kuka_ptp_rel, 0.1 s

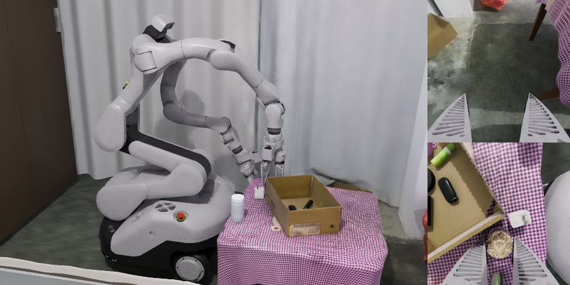R joints 56 0 -153 -74 -89 31 -29, 521 -97 50, 1 0 -100, -98 17 -1, 54. L joints 67 1 1 -102 1 55 0, 433 230 -143, 50 1 -86, -2 -100 -2, 119. Base. Camera 682 -1845 878, -22 91 -34, 97 24 0

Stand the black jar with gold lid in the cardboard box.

R: PTP_REL {A1 0.60, A2 -0.08, A3 0.15, A4 -0.50, A5 0.18, A6 0.21, A7 -0.02}
R: GRIP(47.5)
